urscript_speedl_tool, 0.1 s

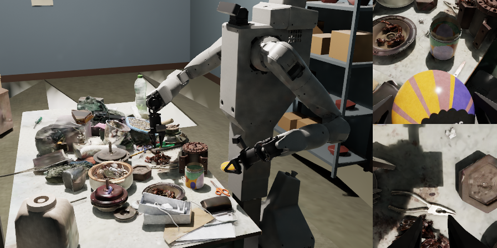R -138 780 1826, 11 95 -30, -94 0 -35, 28. L 189 750 1545, -70 57 43, 53 -1 85, 87. Camera 912, 0 34 94, 100 0 0

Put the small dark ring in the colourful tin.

speedl(in_tool([-0.109, 0.074, -0.039, -0.18, 0.18, 0.63]), a=5) # right
rq_move(172) # right
speedl(in_tool([0.000, 0.000, 0.000, 0.00, 0.00, 0.00]), a=5) # left
rq_move(125) # left
